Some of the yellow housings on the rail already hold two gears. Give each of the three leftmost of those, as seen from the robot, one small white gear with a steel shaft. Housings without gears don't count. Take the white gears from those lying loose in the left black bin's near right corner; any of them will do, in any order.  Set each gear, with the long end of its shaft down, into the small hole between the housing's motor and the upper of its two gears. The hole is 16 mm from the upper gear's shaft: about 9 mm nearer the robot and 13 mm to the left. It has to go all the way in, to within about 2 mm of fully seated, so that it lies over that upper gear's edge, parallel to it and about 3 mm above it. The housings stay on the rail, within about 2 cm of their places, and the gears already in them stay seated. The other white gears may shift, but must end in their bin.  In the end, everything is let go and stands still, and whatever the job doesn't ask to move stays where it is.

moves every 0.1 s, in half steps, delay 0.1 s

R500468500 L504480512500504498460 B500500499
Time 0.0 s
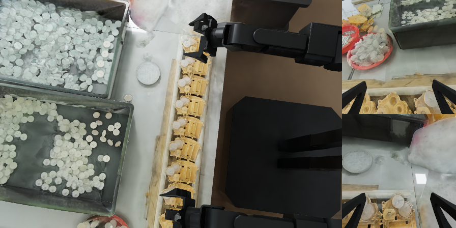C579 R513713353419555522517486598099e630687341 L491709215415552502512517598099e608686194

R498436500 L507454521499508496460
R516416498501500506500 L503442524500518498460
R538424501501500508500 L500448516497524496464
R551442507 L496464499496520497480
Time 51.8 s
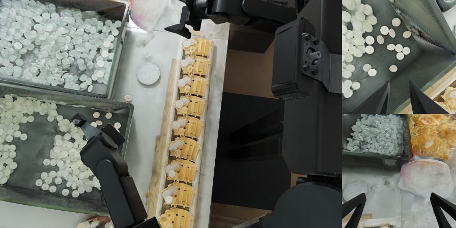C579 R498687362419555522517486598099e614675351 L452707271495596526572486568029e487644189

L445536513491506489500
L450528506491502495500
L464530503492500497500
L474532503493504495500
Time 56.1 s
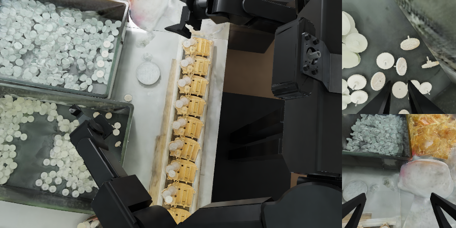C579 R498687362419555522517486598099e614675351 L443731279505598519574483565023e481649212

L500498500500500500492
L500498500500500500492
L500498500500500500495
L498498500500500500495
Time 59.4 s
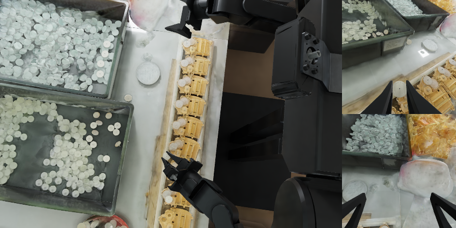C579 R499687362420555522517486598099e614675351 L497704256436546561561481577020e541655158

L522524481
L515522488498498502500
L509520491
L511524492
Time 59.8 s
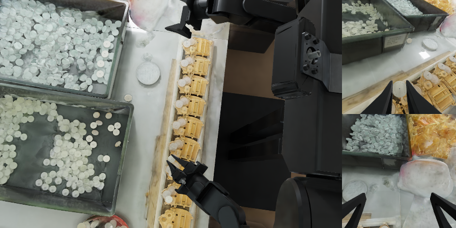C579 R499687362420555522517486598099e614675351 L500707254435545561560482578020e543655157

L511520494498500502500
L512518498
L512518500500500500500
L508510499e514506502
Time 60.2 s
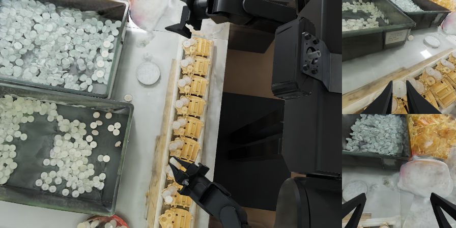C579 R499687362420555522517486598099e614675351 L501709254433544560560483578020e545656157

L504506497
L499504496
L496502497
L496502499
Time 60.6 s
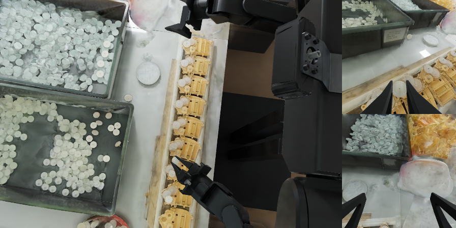C579 R499687362420555522517486598099e614675351 L503710254434544561560483578020e546656158

hold
hold
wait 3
L501510508
L500520514500498498500
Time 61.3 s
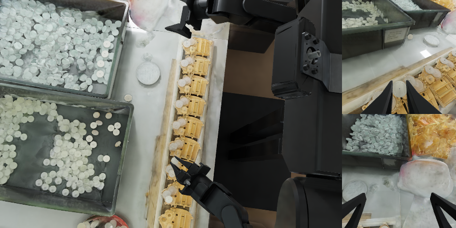C579 R499687362420555522517486598099e614675351 L502710254434544560560484578020e546657158

L502518512
L501514510
L501514506
L499516510
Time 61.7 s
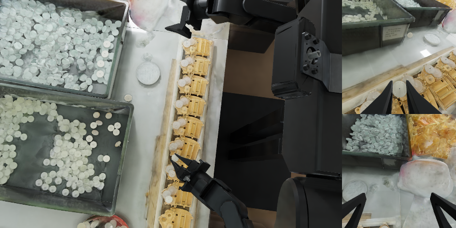C579 R499687362420555522517486598099e614675351 L502713256433545560559483579020e547660160

L499514510
L497512510
L499508508
L499508508
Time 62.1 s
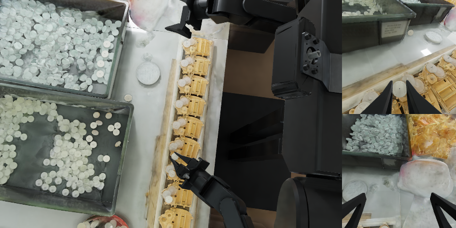C579 R499687362420555522517486598099e614675351 L502716258433545559559483579020e547662162

L499508508
L499506506
L501502504
hold
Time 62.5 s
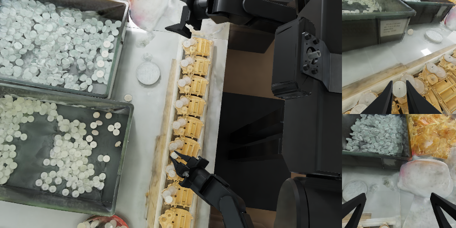C579 R499687362420555522517486598099e614675351 L502717258433545559559483579020e547663163

hold
hold
hold
hold
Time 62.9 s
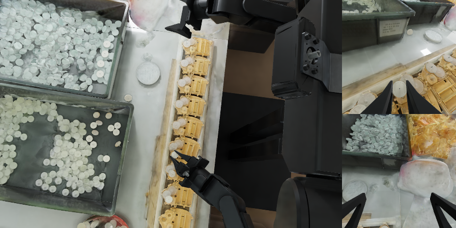C579 R499687362420555522517486598099e614675351 L502717259434545559559483579020e547663163

hold
L501504504
L499510506
L499512510
L501512510
L501510508
L501510506
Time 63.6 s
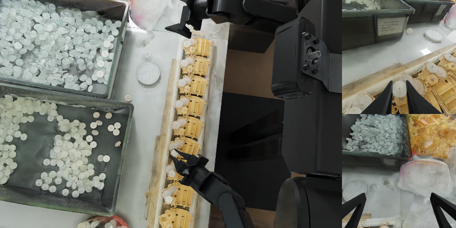C579 R499687362420555522517486598099e614675351 L502719260434545559559483579020e547664165

L501508506
L501508508
L501508508
L501508508
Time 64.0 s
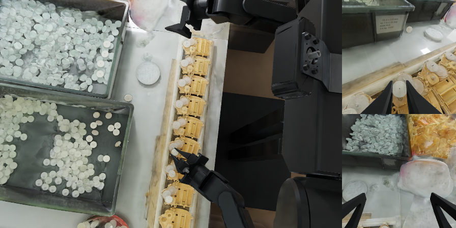C579 R499687362420555522517486598099e614675351 L502720261433545559559483579020e547665166

L501506504
L500504502
hold
hold
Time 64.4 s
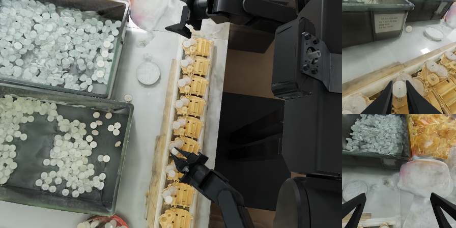C579 R499687362420555522517486598099e614675351 L502721261434545559559483579020e547666167

L500502502
L500506502
L501508504
L500508502
L500506502
L502504500
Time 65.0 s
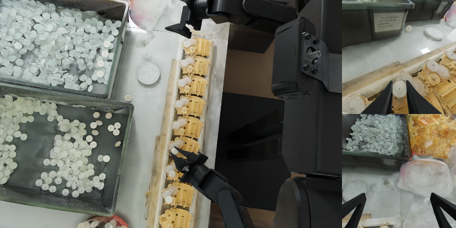C579 R499687362420555522517486598099e614675351 L502722262433545560559483579020e547666167

L502504500
L502504500
L502504500
L502504500
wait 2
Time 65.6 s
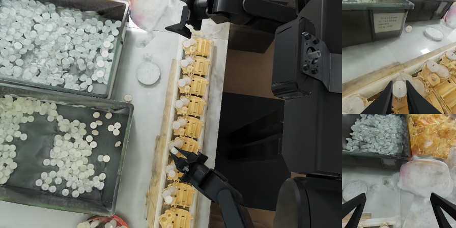C579 R499687362420555522517486598099e614675351 L502722262433544560559483579020e547666167

L502502500500500500514
L500500500500500500514
L500492498500500500510
L500482498
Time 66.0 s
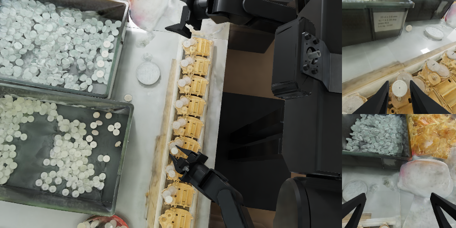C579 R499687362420555522517486598099e614675351 L502722262433545560559483579031e547666167

L503466492
L506450487
L523434475
L539434462
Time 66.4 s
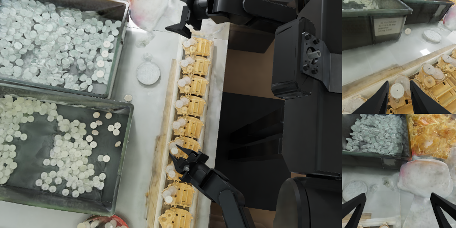C579 R499687362420555522517486598099e614675351 L503716261433545559559483579032e548664164

L551434459
L549432461
L531454478
L513476492
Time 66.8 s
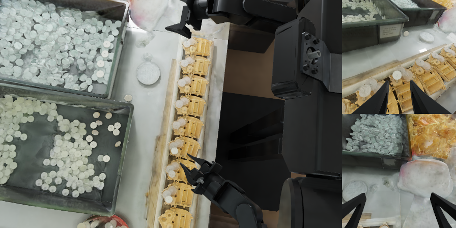C579 R498687362420555522517486598099e614675351 L512707254434546559559483579032e551657158

L500488498
L498490498
L498488500
L498490500
L498492498
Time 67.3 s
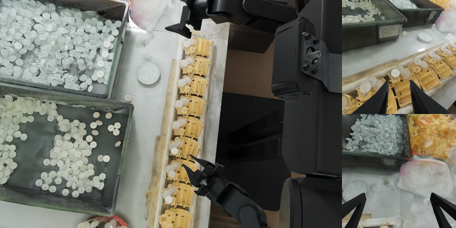C579 R498687362420555522517486598099e614675351 L513706254434545560559483579032e551655156

L498496498
L499498496
hold
hold
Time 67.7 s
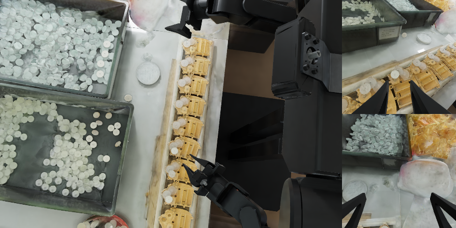C579 R498687362420555522517486598099e614675351 L512705254434545560559483579032e551655156

hold
hold
hold
hold
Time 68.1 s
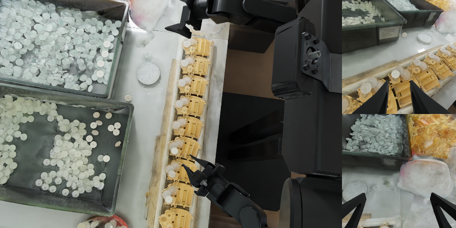C579 R498687362420555522517486598099e614675351 L512705254434545560559483579032e551655156

hold
hold
hold
hold
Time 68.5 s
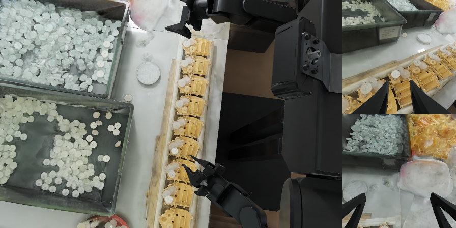C579 R498687362420555522517486598099e614675351 L512705254434545560559483579032e551655156

hold
hold
hold
hold
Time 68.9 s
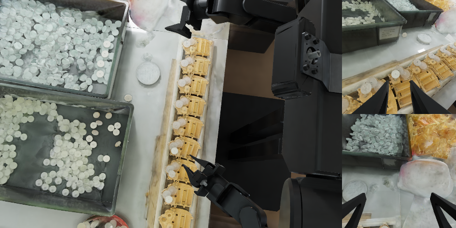C579 R498687362420555522517486598099e614675351 L512705254434545560559483579032e551655156

done
